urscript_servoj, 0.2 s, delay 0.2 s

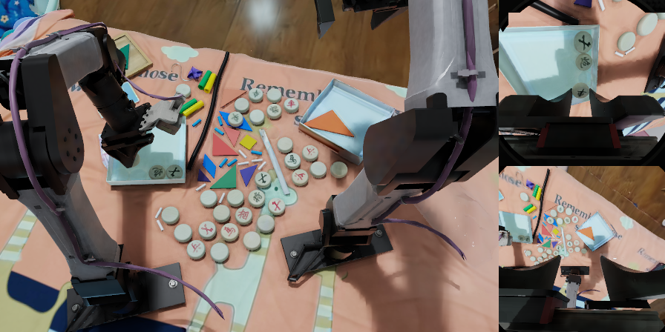R joints -11 86 111 -88 -4 -9, 276 -253 319, 45 -1 -89, -2 -100 1, 87. L joints -8 111 77 -74 14 95, 274 161 57, -33 -20 -92, -93 22 29, 36. Camera -123 4 716, 43 -11 -90, -24 -97 0
servoj([-0.1992, 1.5085, 1.9411, -1.5352, -0.0747, -0.1658]) # right
rq_move(0) # right
servoj([-0.1382, 1.9370, 1.3389, -1.2863, 0.2453, 1.6612]) # left
rq_move(149) # left

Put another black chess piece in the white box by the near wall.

servoj([-0.0978, 1.8838, 1.3077, -1.2789, 0.2317, 1.6793]) # left
rq_move(255) # left
